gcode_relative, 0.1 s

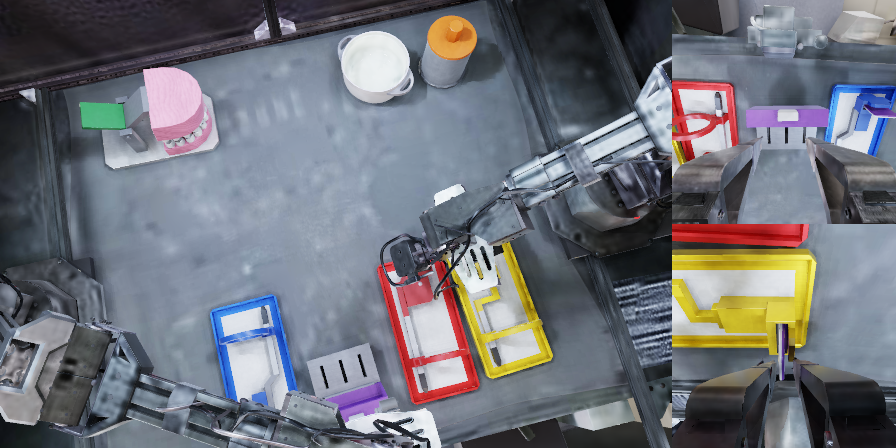R -38 -245 70, 1 -50 -87, 100 4 -1, 11. L -241 10 157, 7 1 -100, -5 100 0, 37. Camera -159 20 887, 24 -5 -97, -23 -97 -1

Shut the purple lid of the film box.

T1 G91 G1 X0.3 Y-1.4 Z9.6 A-0.2 B0.0 C0.0 S10.9
T2 G91 G1 X-1.2 Y1.1 Z-7.3 A0.0 B0.0 C0.1 S38.3
